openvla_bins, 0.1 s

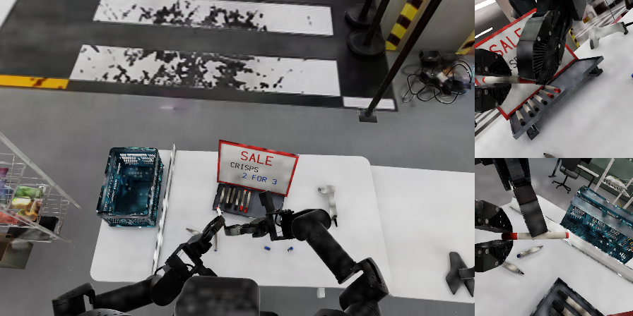R -32 280 1269, -86 19 46, 45 -9 89, 10. L -69 239 1269, 51 -52 68, -63 31 71, 10. Camera 1380, 2 -48 -88

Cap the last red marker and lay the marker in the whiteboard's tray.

127 126 128 128 128 128 0 128 128 128 128 128 128 0
